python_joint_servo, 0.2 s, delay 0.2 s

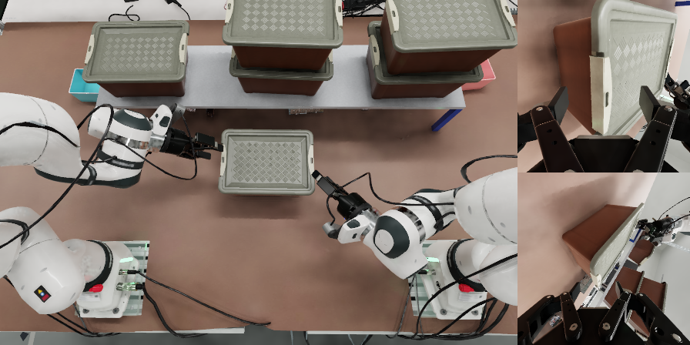R joints 34 1 42 -166 -133 119 50, 247 -133 148, 78 53 -35, -1 56 83, 76. L joints -45 -1 15 -154 -97 138 55, 328 187 147, 0 -78 -63, -1 -63 78, 76. Camera -43 32 1036, 32 2 -95, 0 -100 -3
right.servo_j([0.587, 0.017, 0.738, -2.892, -2.329, 2.073, 0.880])
right.gripper.move(0.076)
left.servo_j([-0.794, -0.014, 0.261, -2.685, -1.693, 2.403, 0.964])
left.gripper.move(0.076)

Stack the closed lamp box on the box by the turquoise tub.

right.servo_j([0.553, 0.153, 0.684, -2.807, -2.401, 2.033, 0.844])
right.gripper.move(0.075)
left.servo_j([-0.818, 0.076, 0.231, -2.627, -1.748, 2.410, 0.990])
left.gripper.move(0.074)
